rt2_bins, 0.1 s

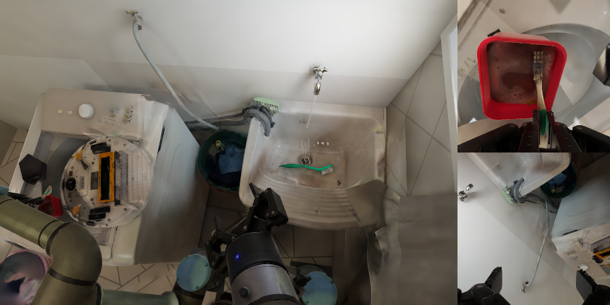R 168 19 915, 68 35 -64, -65 68 -32, 88. L 169 846 477, 54 -27 -80, 72 64 27, 10. Camera 85 -52 1413, 34 18 -92, 13 -98 -14

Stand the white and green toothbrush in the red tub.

0 128 128 128 128 128 128 0 128 128 126 128 128 128 254
